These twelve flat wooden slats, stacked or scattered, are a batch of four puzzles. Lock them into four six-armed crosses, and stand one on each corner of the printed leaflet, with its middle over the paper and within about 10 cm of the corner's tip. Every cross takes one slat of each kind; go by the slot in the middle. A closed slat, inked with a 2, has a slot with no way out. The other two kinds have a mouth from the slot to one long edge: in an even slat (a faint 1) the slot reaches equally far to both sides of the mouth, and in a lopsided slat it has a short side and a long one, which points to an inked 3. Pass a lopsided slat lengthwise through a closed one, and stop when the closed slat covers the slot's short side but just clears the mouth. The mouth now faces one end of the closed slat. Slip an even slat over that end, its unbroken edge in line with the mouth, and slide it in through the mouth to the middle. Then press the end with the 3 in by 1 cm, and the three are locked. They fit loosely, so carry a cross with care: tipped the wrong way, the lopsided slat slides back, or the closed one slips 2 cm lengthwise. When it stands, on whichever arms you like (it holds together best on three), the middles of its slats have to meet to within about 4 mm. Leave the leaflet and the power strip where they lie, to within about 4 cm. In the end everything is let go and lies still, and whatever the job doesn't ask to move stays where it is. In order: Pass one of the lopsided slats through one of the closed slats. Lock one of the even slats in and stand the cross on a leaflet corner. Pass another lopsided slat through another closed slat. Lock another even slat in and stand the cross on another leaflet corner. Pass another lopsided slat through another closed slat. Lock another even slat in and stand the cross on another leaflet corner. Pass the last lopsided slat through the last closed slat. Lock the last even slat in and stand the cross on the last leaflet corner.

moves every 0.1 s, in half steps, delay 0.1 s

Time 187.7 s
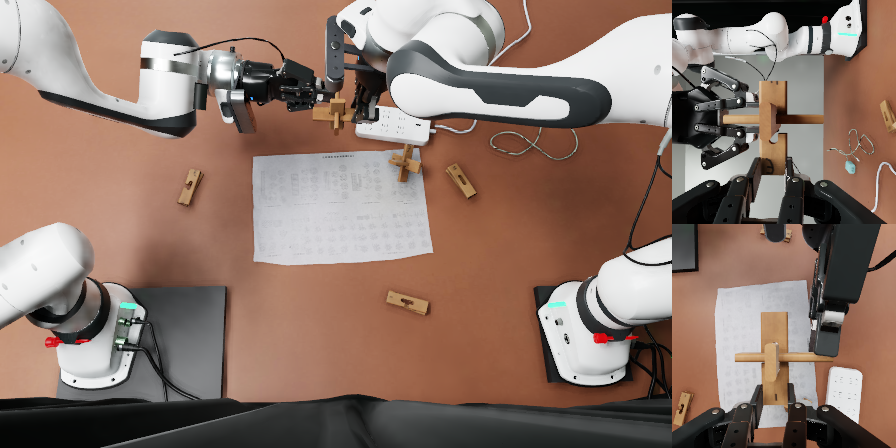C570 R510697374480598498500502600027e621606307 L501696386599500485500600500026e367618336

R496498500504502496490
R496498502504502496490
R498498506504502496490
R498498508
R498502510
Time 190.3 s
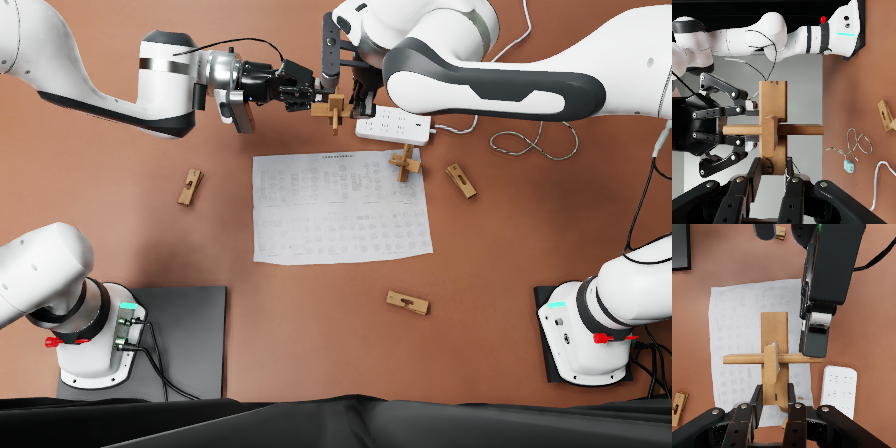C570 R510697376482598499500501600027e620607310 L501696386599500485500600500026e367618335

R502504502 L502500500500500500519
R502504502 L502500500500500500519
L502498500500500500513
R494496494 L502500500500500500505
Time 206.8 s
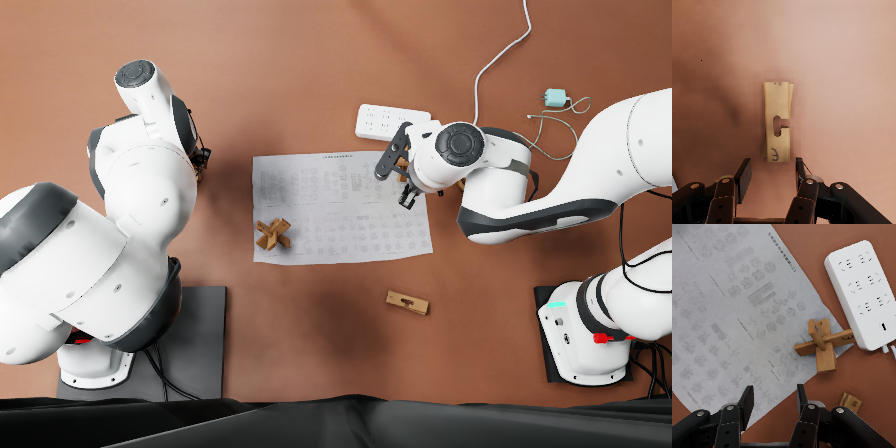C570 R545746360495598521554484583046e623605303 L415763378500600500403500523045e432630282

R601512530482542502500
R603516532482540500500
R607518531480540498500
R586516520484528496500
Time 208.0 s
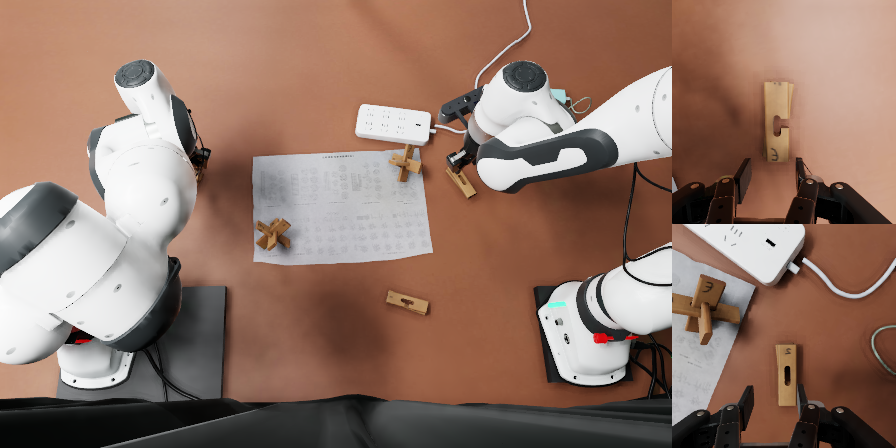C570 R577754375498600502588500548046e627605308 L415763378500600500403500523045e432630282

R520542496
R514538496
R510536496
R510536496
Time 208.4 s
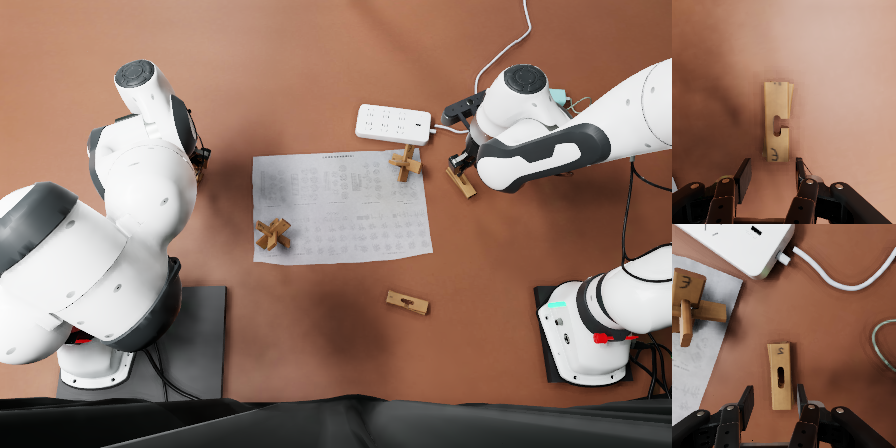C570 R579758376499600501589501546046e625606312 L415763378500600500403500523045e432630282

R510536496
R512536498
R512534498
R512528498
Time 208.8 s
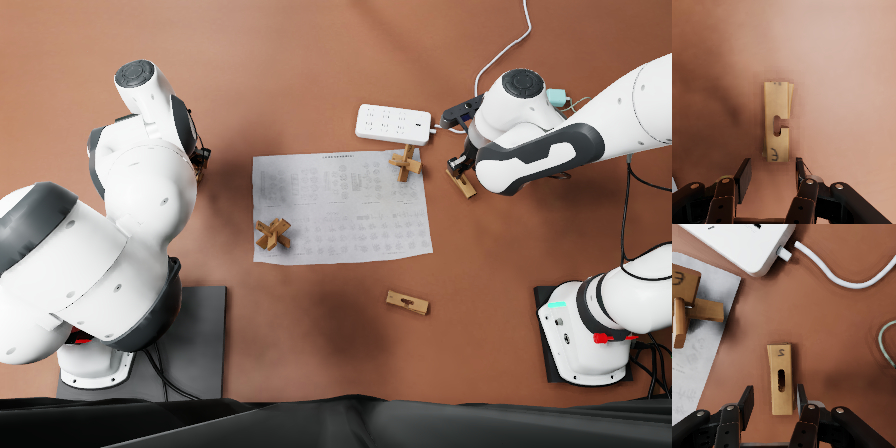C570 R579761375498600500589501546046e624607315 L415763378500600500403500523045e432630282

R510522498
R508516498
R508514498
R506512498
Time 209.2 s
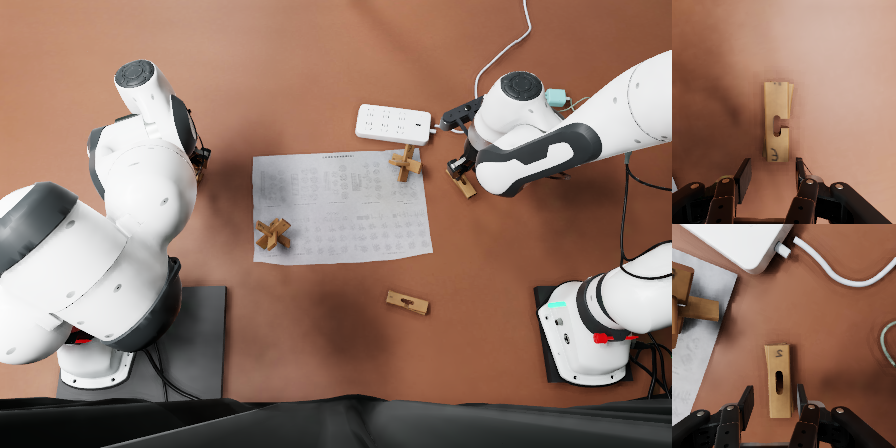C570 R579763375499600500589501546046e624608316 L415763378500600500403500523045e432630282

R504508498
R498504496
R496500496
R496498498
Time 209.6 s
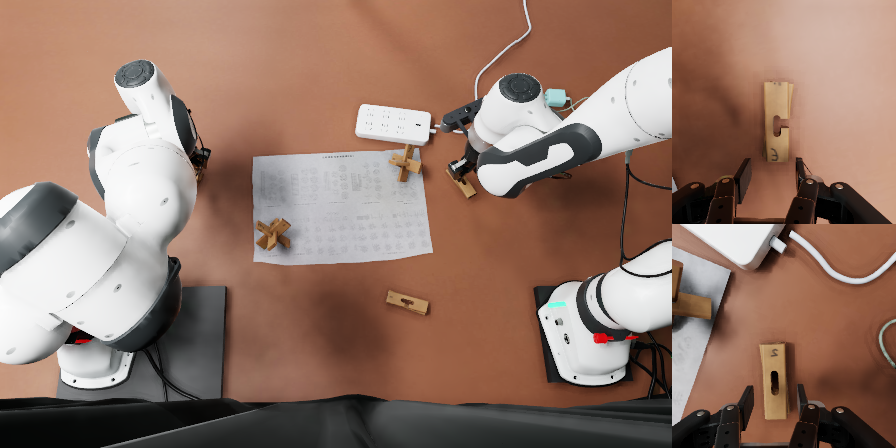C570 R581765375500600500588500547046e623608318 L415763378500600500403500523045e432630282

hold
hold
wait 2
R502512498 L498512502
R502522498500496500500 L498522502
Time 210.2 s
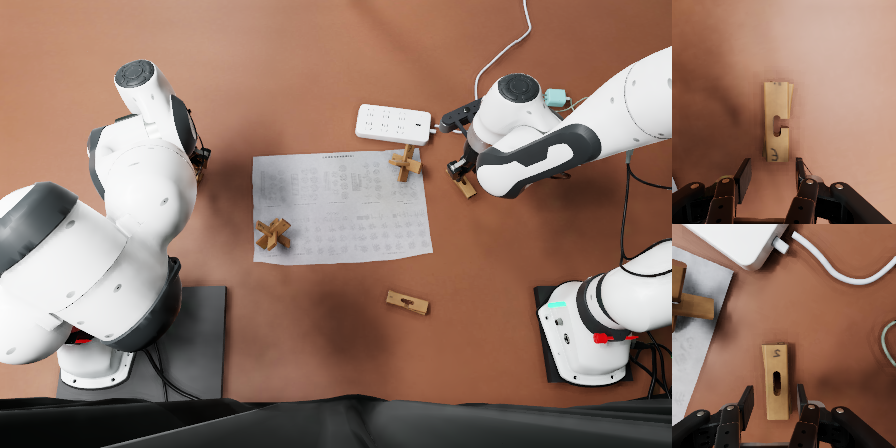C570 R580765375500600500588500547046e623609318 L415763378500600500403500523045e433630282

R502526496 L498528502
R502530496 L500528506
R502528498 L504524508
R504526500 L506522510
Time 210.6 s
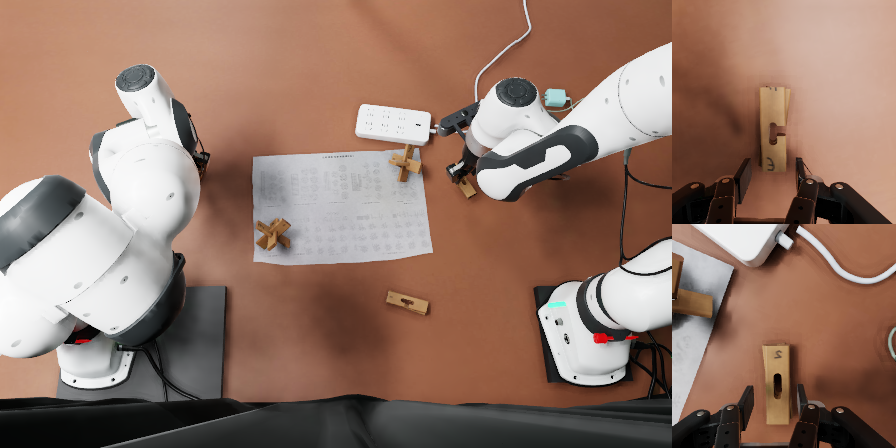C570 R580767375500600500587500548046e622610320 L413767377500600499403500523045e434630284

R504524502 L508522512
R504524504 L508520514
R504522506 L508520514
R504518506 L506514514
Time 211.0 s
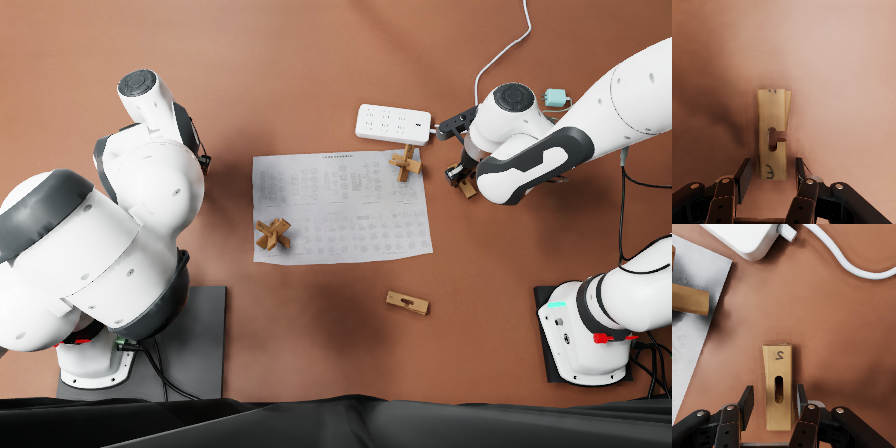C570 R580770374500600500587500549046e621611323 L413770377500600498403501523045e434631286

R504512506 L506508514
R504508506 L504504514
R504504504 L504502516
R504502504 L504502514
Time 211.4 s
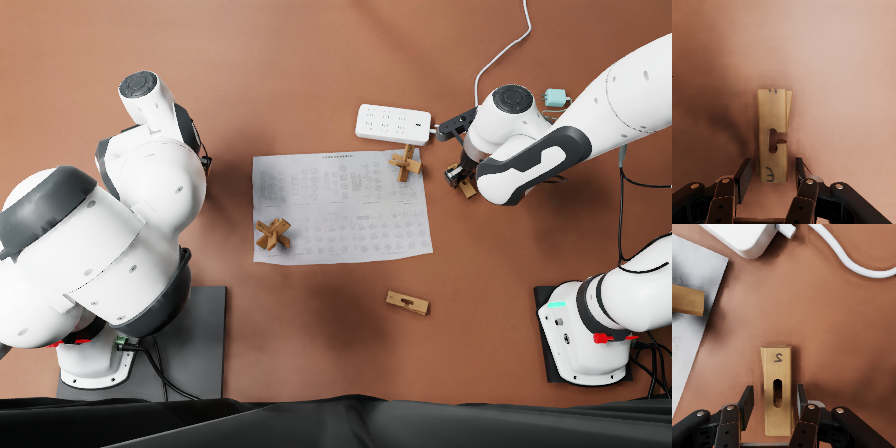C570 R580772374500600500587500549046e621612325 L414771376501600498403501523045e435632287

R504502504 L504502514
R502502504 L504504512
L500502508
L498502506
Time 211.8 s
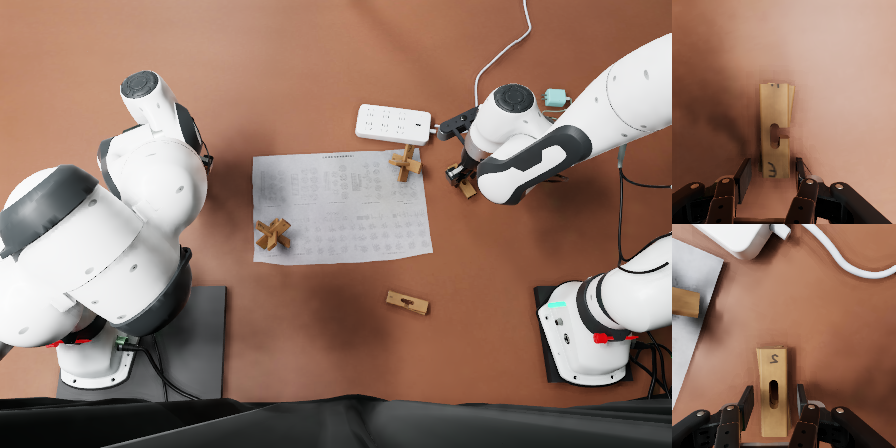C570 R581772375500600500588500548046e621612325 L414771378501600499403501523045e435632287

L496502504
hold
hold
hold
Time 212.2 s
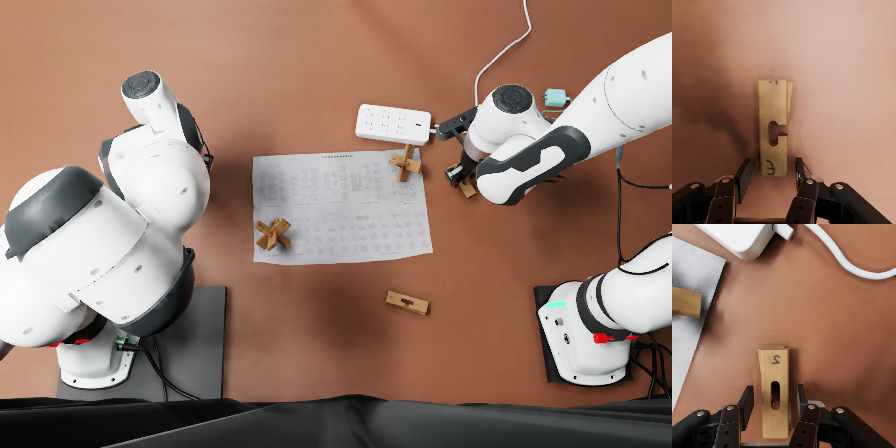C570 R580772375500600500587500549046e620612325 L414771378500600500403500523045e436633287

hold
hold
hold
R500500498500500500460 L502498498500498500460
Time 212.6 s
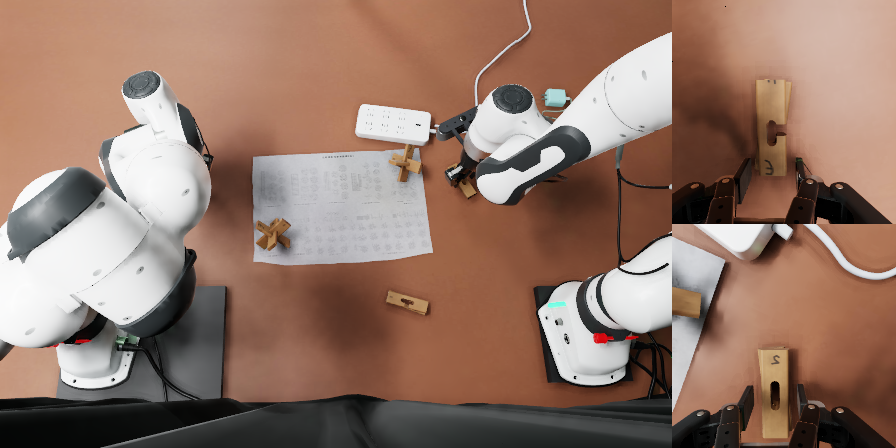C570 R580772375500600500587500548046e620612325 L414771379500600500403499523045e436633287

R500500498500500500460 L502498498500498500460
R500500498500500500460 L502498498500498500460
R500500498500500500468 L502498498500498500465
R500500498500500500473 L502498498500498500473
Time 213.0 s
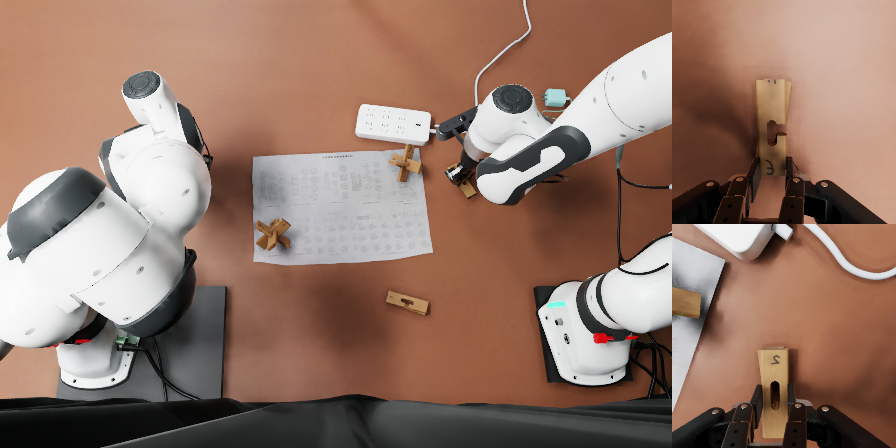C570 R580772375500600500588500548027e620612325 L414771379500600500403499523027e436633287

R500500498500500500473 L502498498500498500473
R500500498500500500473 L502498498500498500473
hold
hold
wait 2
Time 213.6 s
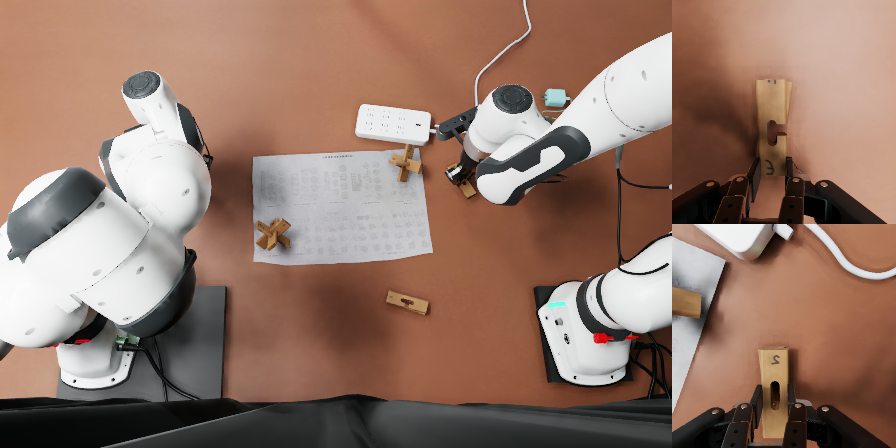C570 R580772375500600500588500548027e620612325 L414771379500600500403500523027e436633287

R502492500 L502490498
R502484500 L500482498
R502468500 L498468498
R502452500 L494458494
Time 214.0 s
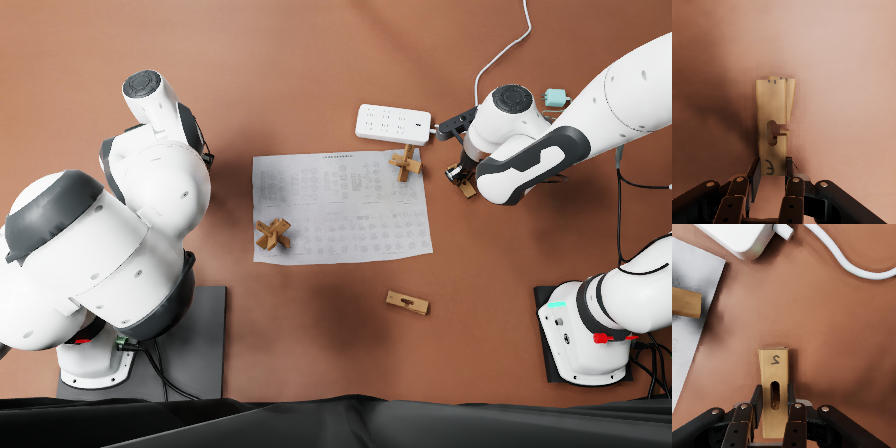C570 R580772375500600500588500548027e620612325 L415769379500600502402500522027e435633286

R494428492 L500442488
R488410484 L510430482494502500490
R471402471 L532428479494502500490
R459402461 L549430477492502500490
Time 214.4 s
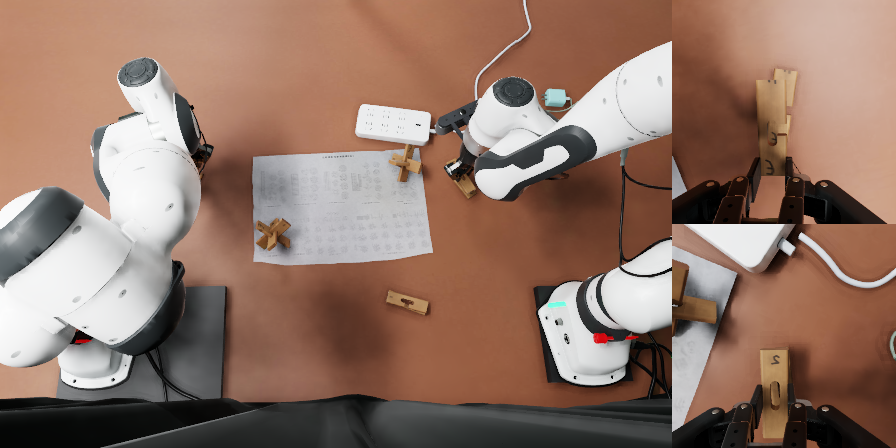C570 R578765375500600501588500547027e622609319 L417760381500600503402499522027e433631280

R445408449 L563436476492502502490e492510436
R437416443 L574440480494500502490e505524440
R455440455 L546458489496500504490
R475460471 L516476494496500508490
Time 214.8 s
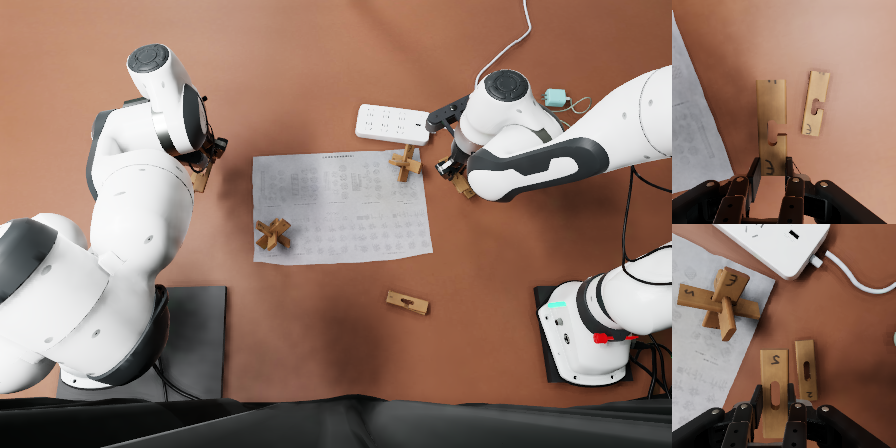C570 R569753370500600502587499549027e625606308 L429750379503600502403503522027e430630272

R494478484 L490492494496500508490
R502488490494504500490 L480498496494500508490
R502492490494502500490 L480498496494500506490
R502492490 L482498496494502506490
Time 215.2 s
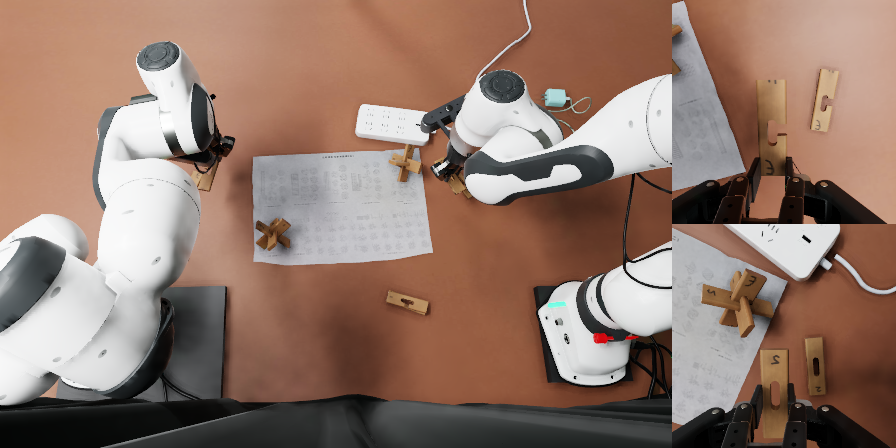C570 R567751368500600502587499549027e626605304 L431749378502600502403501522027e431632268

R500490494 L486500498
R500490496 L490500500
R500492500 L496500502
R502496502
